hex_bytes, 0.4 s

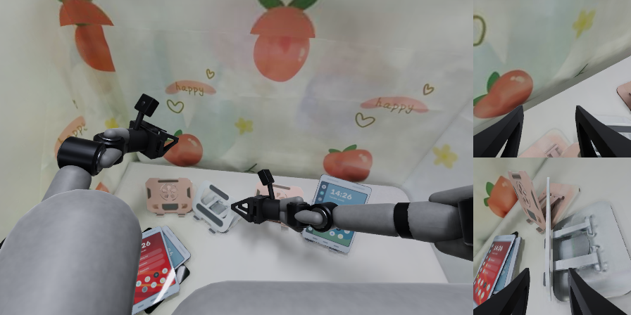R 2 588 386, -87 36 33, 49 65 59, 34. L -189 418 501, 52 49 70, 80 0 -60, 47. Base. Camera 675, 0 71 71, 100 0 0

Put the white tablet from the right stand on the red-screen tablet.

84B8044E47E07957AD7E78008008008008008007BB800800800
